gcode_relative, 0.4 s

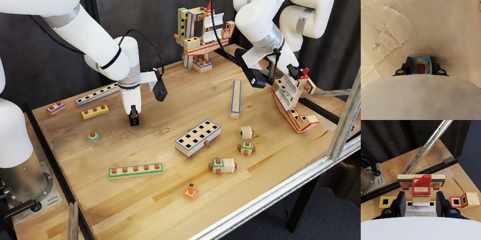R -206 -290 211, -17 -69 -70, -91 38 -15, 44. L 91 157 17, 0 0 -100, 94 -35 0, 31. Camera -679 499 700, 63 -45 -64, -58 -82 0

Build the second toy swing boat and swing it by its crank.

T1 G91 G1 X0.0 Y0.0 Z0.0 A0.0 B0.0 C0.0 S45.8
T2 G91 G1 X6.8 Y5.4 Z29.6 A0.3 B-0.1 C-3.0 S0.0
